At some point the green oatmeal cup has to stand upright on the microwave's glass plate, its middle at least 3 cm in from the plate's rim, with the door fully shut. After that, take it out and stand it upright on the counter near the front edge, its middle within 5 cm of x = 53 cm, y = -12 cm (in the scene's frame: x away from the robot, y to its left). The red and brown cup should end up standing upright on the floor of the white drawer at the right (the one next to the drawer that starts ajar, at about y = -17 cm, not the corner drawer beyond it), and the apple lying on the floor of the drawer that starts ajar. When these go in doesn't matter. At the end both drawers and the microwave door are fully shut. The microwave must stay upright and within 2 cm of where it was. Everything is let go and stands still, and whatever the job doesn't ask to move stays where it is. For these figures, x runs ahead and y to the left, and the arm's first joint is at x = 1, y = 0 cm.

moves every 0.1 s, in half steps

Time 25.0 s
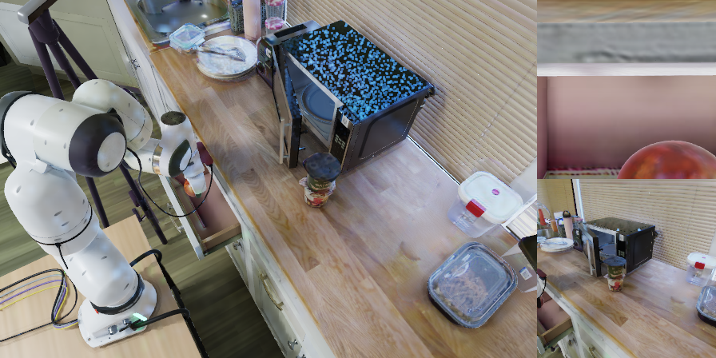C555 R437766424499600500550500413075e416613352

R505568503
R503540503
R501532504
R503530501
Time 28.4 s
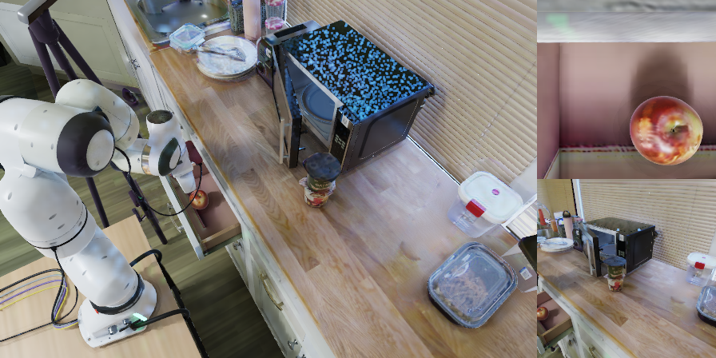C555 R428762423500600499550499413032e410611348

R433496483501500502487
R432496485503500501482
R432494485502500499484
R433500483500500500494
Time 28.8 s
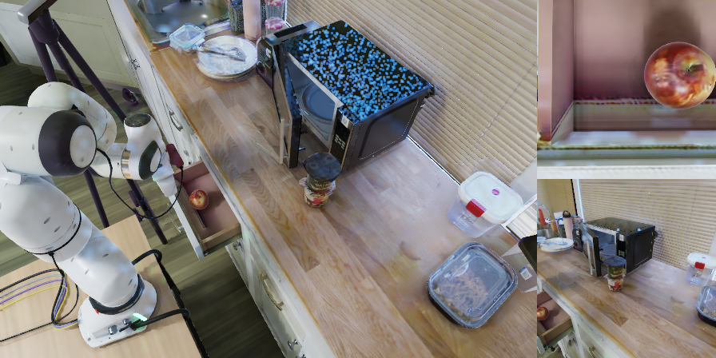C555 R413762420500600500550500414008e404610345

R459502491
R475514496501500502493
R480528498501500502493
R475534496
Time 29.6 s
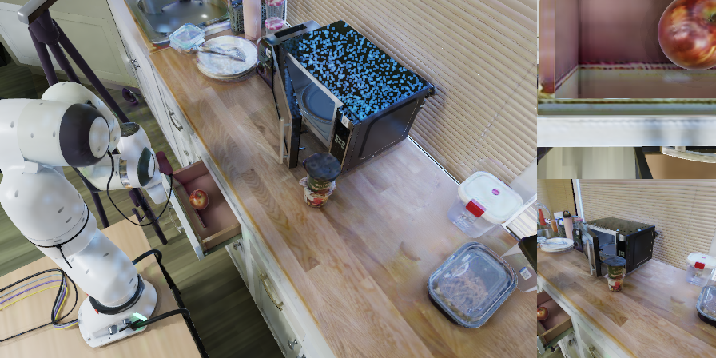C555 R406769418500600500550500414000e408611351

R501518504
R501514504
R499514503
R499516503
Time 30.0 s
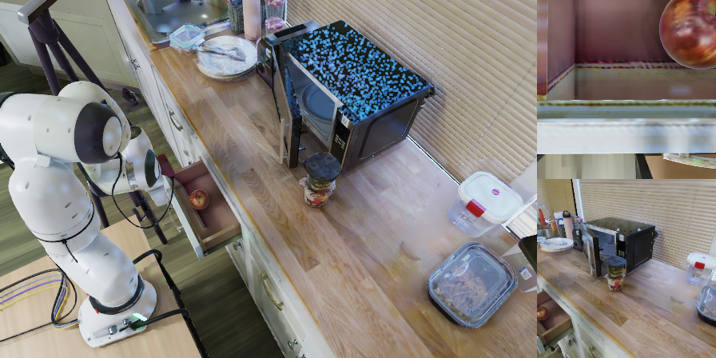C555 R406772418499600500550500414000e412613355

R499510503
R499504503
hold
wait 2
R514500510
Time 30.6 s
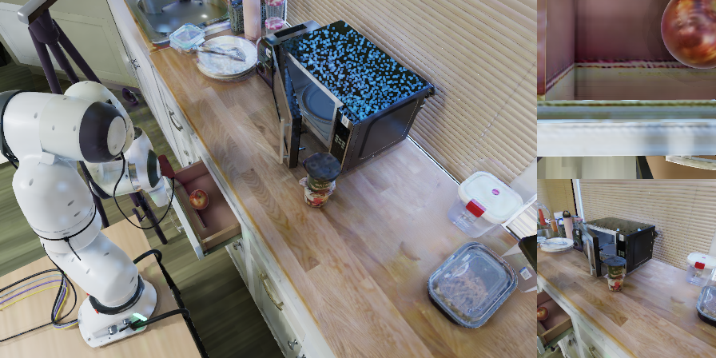C555 R406773418499600500550500414000e413614356

R527500518
R537502523
R537504521500500500500
R548500528505500496500
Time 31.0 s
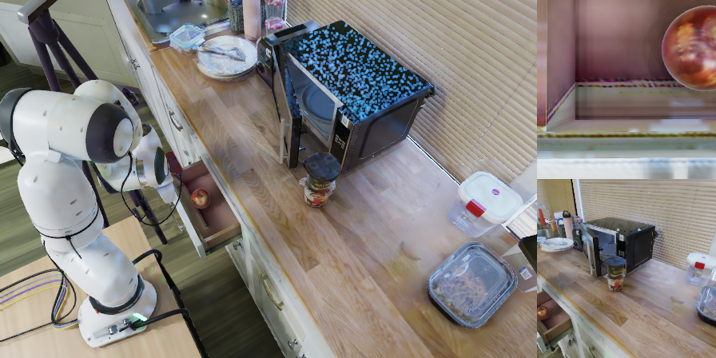C555 R413773422500600501550501414000e416615358

R565498537509500495500
R571500541511500494500
R567500541509500495500
R564500540509500495500
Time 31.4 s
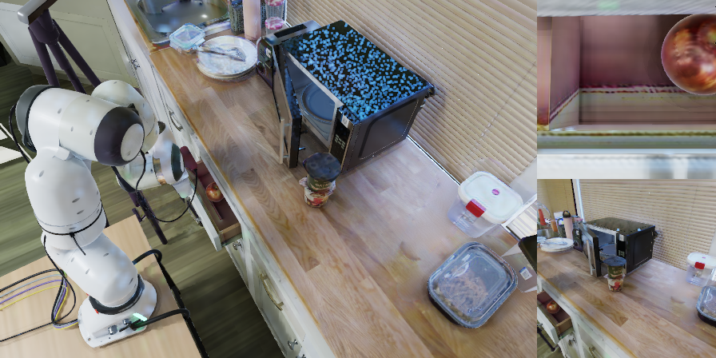C555 R426773429504600507550504414000e421616360

R562500540509500495500
R562500540511500496500
R554500535509500497500
R541500526508500497500
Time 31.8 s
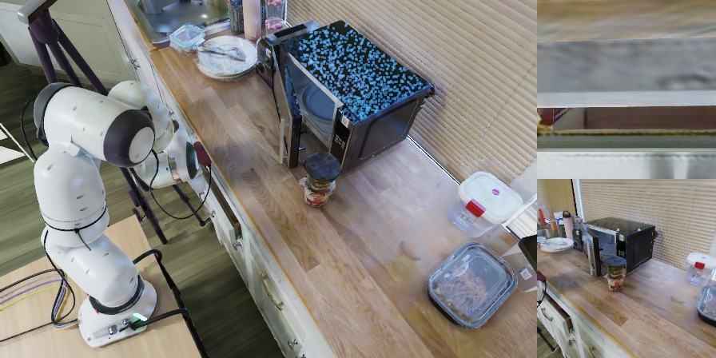C555 R437773436506599513550509414000e425619363

R532500521
R527500518
R525500517501500497500
R520500514
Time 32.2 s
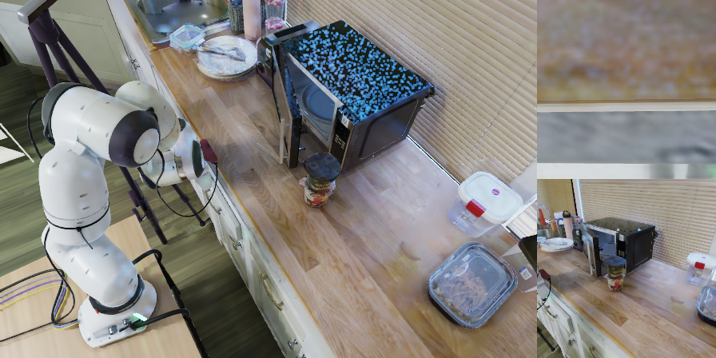C555 R442773439507599515550509414000e427620364

R516500511
R516500511
R516500509
R514500510
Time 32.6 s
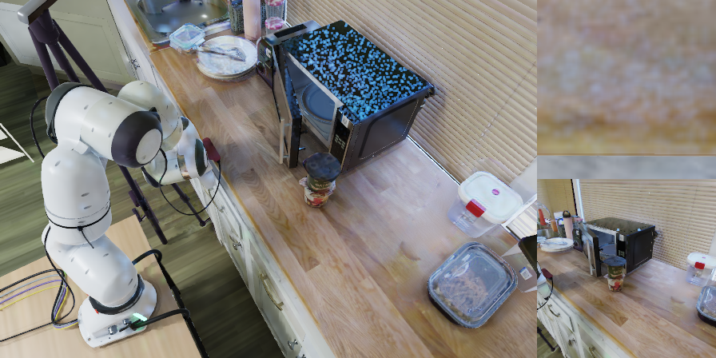C555 R445773441508599515550509414000e427621364

R513500508
R511500507
R508500506
R503500503
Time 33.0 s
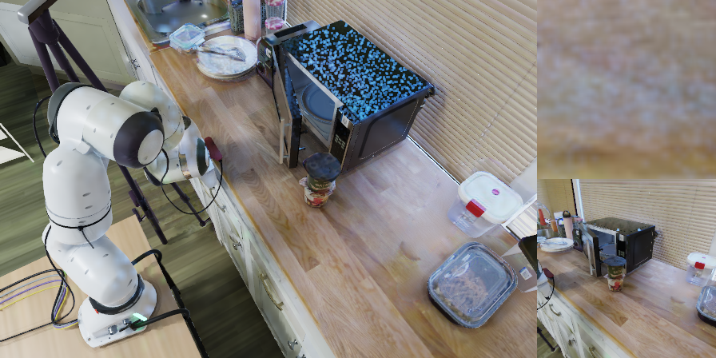C555 R446773441508599515550509414000e428621364

R503500503
R503500503
R503500503
hold
hold
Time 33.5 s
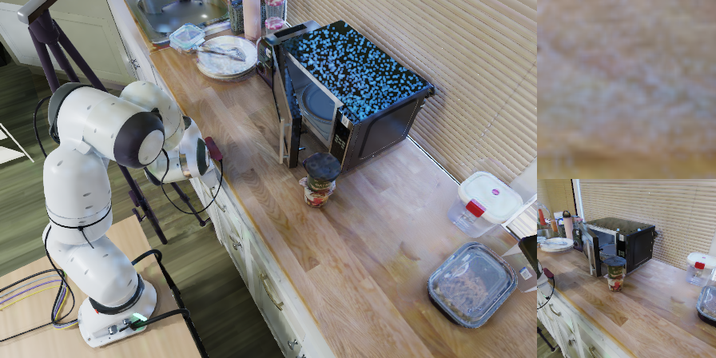C555 R446773442508599515550509414000e428620364

hold
R490500495
R479498488
R468470479
R461442473
R482406477
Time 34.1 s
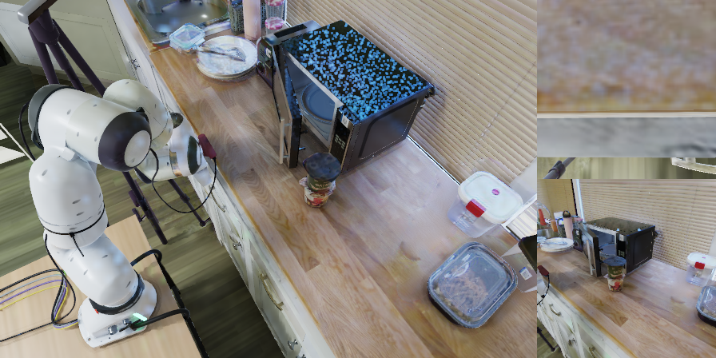C555 R442764439508598516550510414000e421616357

R498394482
R511388488
R511390488499498503500
R528400495500494500500
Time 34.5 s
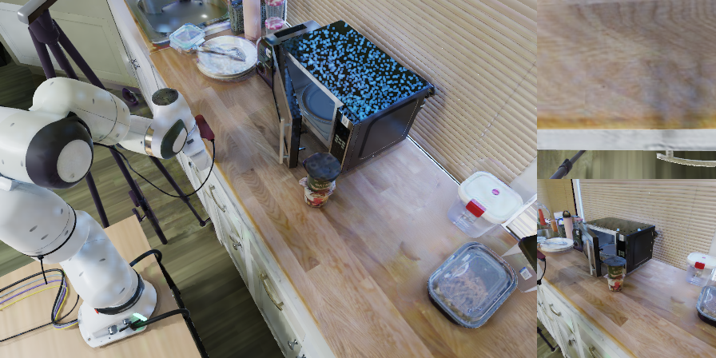C555 R445741439508598516552510415000e404609341

R549406500501490497500
R569420504501488496500
R574426507499486496500
R577428508498484494500
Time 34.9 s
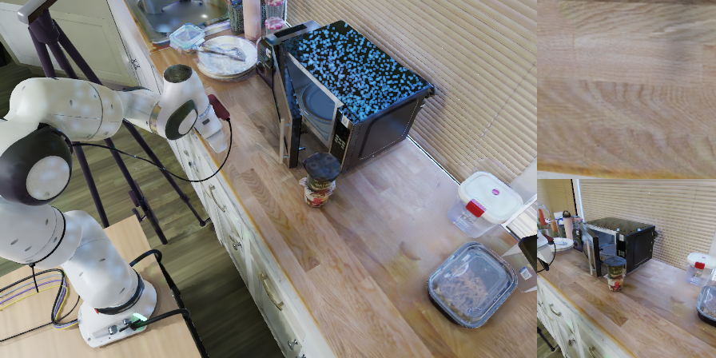C555 R460722441510598518560509421000e400608335

R577426510500484494500
R577428510500486494500
R577430510500486494500
R578428514498484494500
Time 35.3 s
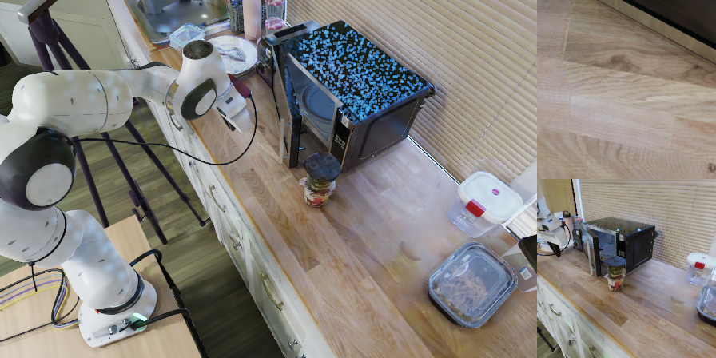C555 R477706444513597521569506428000e403608335

R578428514500484494500
R578428512501486496500
R575428510501486496500
R576428512499484496500
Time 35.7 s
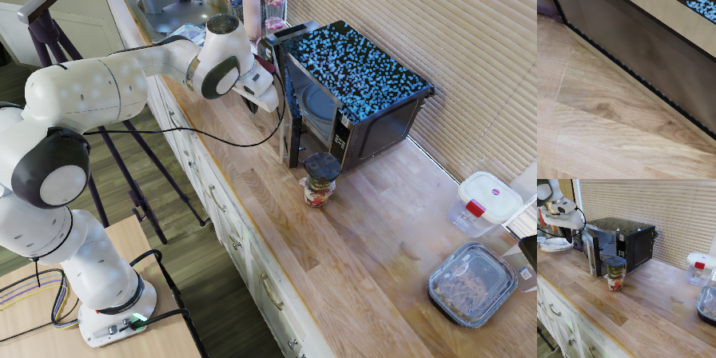C555 R494690447515596524578504437000e409609338

R577426516498484494500
R574440513499488496500
R568450513499490496500
R565472512499494498500
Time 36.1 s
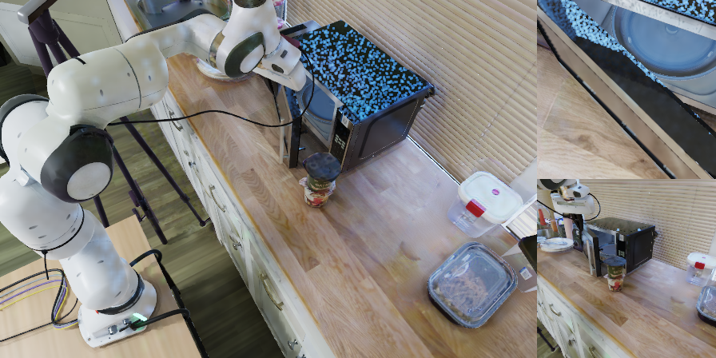C555 R510677450516595526583501444000e418611343

R565484512499496498500
R565492510
R563496511
R563500511
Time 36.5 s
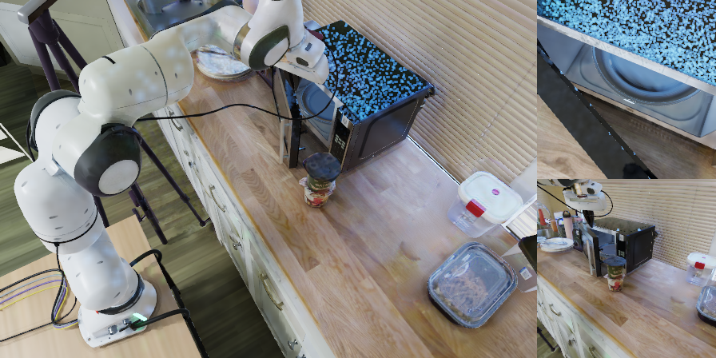C555 R524675452517595526584500445000e427615349

R556526509
R541540507
R521534506
R505526503
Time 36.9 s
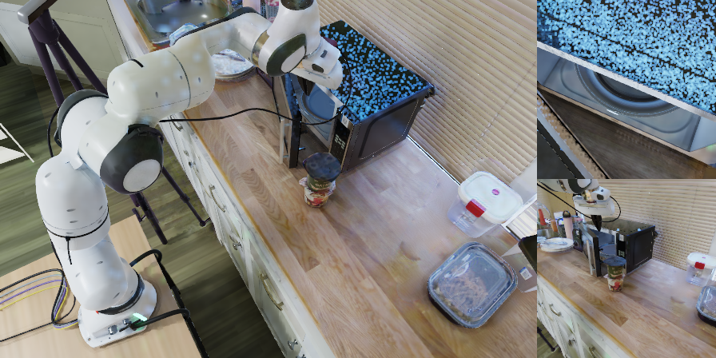C555 R532681453516595526584501446000e434618353

R497526499
R497532499
R497528499
R497522499
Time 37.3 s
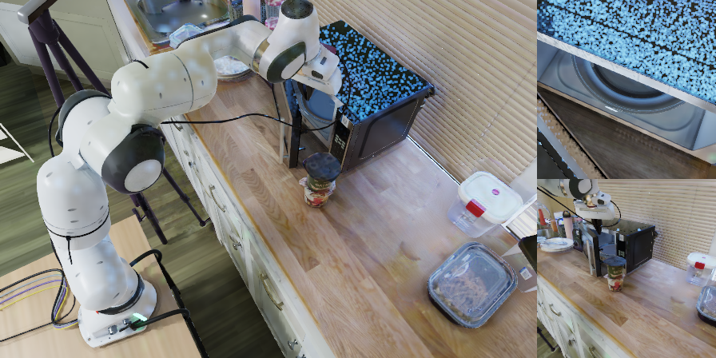C555 R532686453516595526584501446000e434619353

R497518499
R497512499
R497512499
R496514499
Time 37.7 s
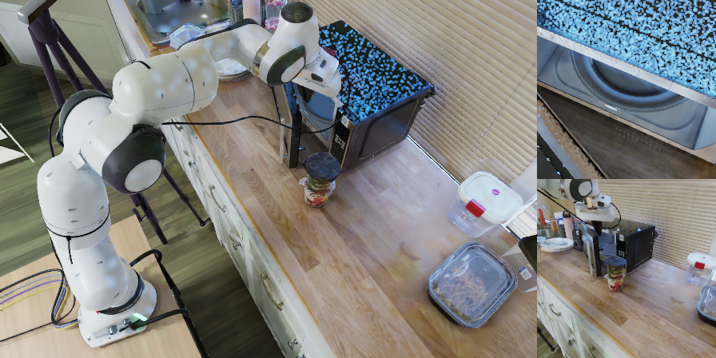C555 R532688453516595526584501446000e434619353

R496520499
R497516499
R497508499
hold
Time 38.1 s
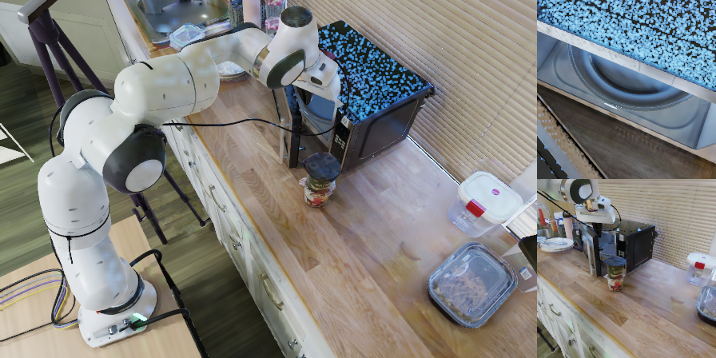C555 R532690453516595526584500446000e434619353

R496502499
R496502499
R496502499
hold
hold
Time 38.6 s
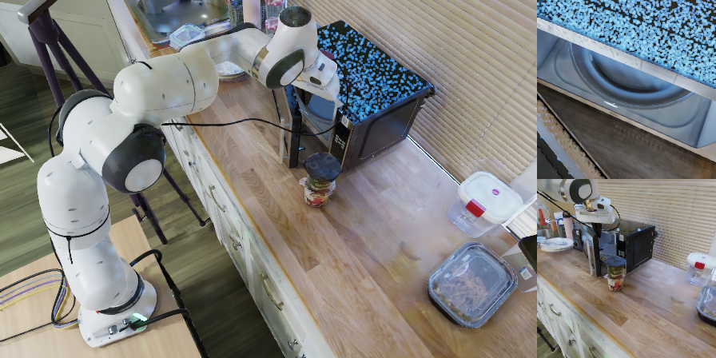C555 R532690453516595526584500445000e434618353

hold
hold
R484500497
R466500494
R451500493502498499500
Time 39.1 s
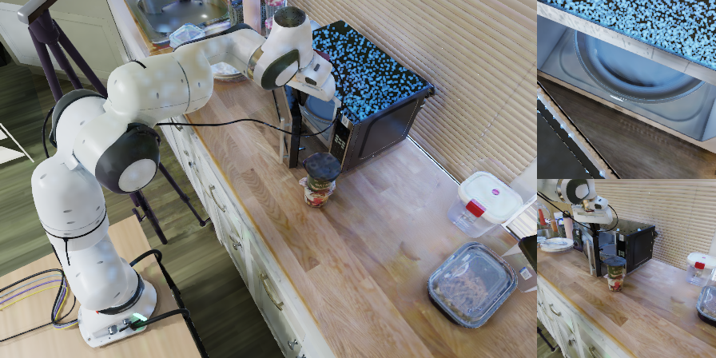C555 R528690453517595525584500446000e431617351

R450500496504496499500
R441502501508490497500
R431500508509486495500
R425500508511484494500
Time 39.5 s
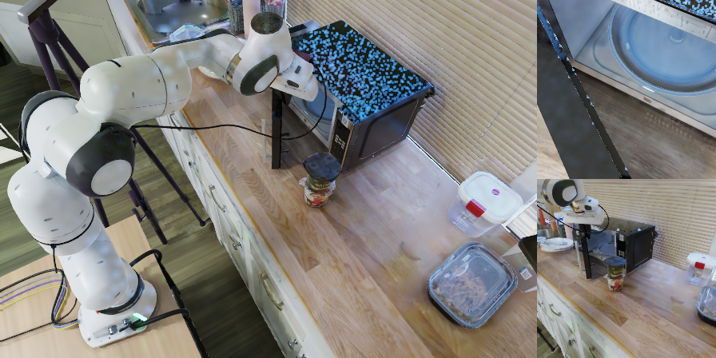C555 R515690453517593531588500452000e423613346

R427502514511484496500
R432502519513484496500
R434502522511484496500
R431500527511486496500
